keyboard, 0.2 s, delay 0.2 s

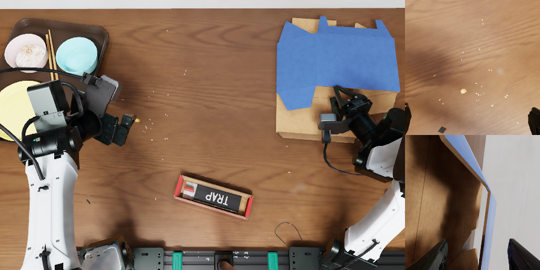R 359 841 409, -38 25 89, -10 -97 23, 45. L -199 708 308, 34 72 61, 88 -1 -48, 90. Camera 908, -1 94 33, 100 1 0

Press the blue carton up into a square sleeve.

R> d1 w13 i2 x1
